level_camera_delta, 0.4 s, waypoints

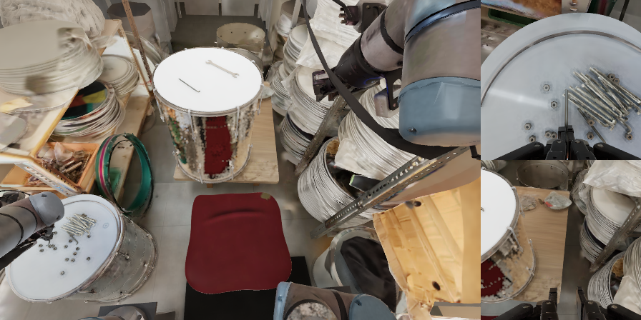R 212 287 392, -3 86 50, 100 0 7, 24. L -608 711 175, 0 100 0, 95 0 30, 3. Camera 771, 3 82 58, 100 -4 0

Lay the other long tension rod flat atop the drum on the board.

R500500500500500500501 L564372530500486500497
